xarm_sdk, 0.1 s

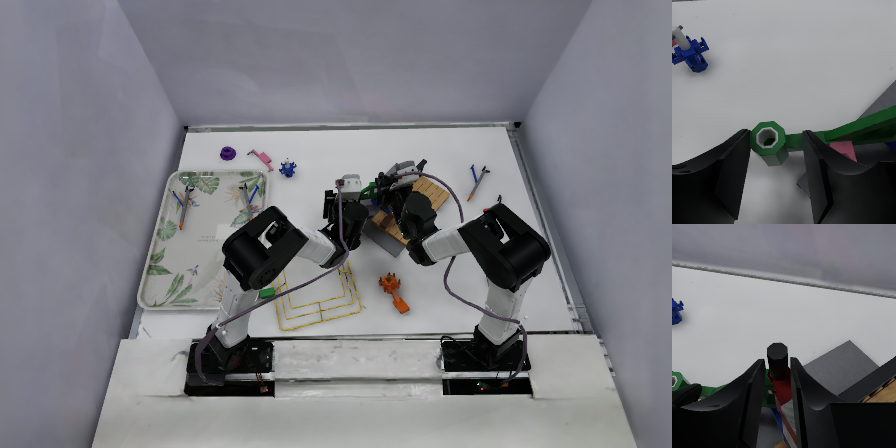R 433 -74 148, 95 32 2, 32 -95 0, 21. L 417 44 83, 98 12 -18, 10 -99 -9, 43. Camera -173 54 959, 50 0 -87, -1 -100 0
right.set_servo_cartesian([432.9, -74.5, 148.3, -3.8, -89.0, -157.7])
right.set_gripper_position(216)
left.set_servo_cartesian([416.7, 44.0, 83.5, -153.2, -78.3, -20.3])
left.set_gripper_position(439)

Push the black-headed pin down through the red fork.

right.set_servo_cartesian([422.7, -77.5, 159.2, -16.8, -87.4, -144.4])
right.set_gripper_position(210)
left.set_servo_cartesian([407.9, 47.9, 93.7, -159.8, -79.3, -11.7])
left.set_gripper_position(447)
